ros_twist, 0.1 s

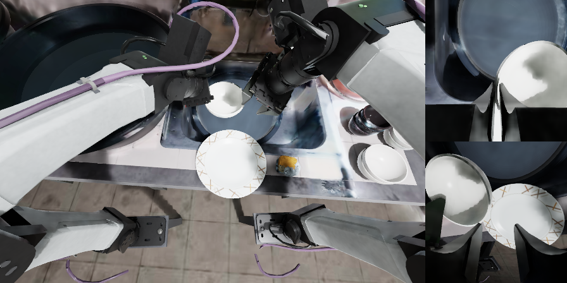R 293 -110 393, 40 10 -91, -46 -84 -30, 41. L 349 12 346, 62 -24 -75, -1 -95 30, 5. Camera 42 4 752, 39 -2 -92, -2 -100 2

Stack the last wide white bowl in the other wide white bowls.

right_twist: {linear: {x: 0.010, y: 0.003, z: -0.021}, angular: {x: 0.01, y: 0.02, z: -0.01}}
right_gripper: {position: 0.041}
left_twist: {linear: {x: 0.001, y: -0.020, z: -0.035}, angular: {x: 0.02, y: 0.03, z: 0.00}}
left_gripper: {position: 0.000}
